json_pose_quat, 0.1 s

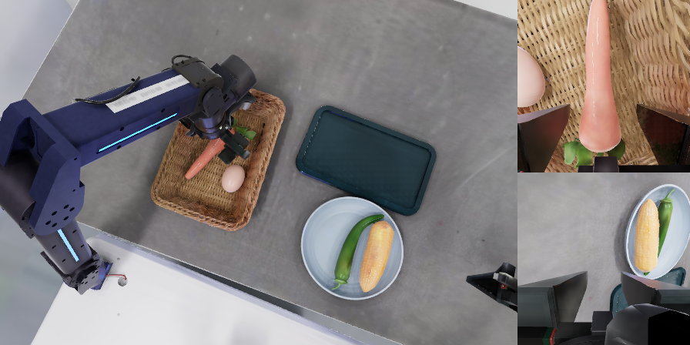R 237 -347 116, -1 52 -86, -2 86 52, 34. L 324 178 42, 0 2 -100, 35 94 2, 62. Camera 127 0 776, 22 10 -97, 37 -93 -1
{"right": {"position": [0.237, -0.347, 0.116], "rotation": [0.004, 0.010, -0.964, -0.267], "gripper": 0.034}, "left": {"position": [0.324, 0.178, 0.042], "rotation": [0.002, -0.177, -0.984, -0.010], "gripper": 0.062}}

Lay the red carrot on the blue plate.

{"left": {"position": [0.324, 0.176, 0.032], "rotation": [0.003, -0.183, -0.983, 0.000], "gripper": 0.063}}
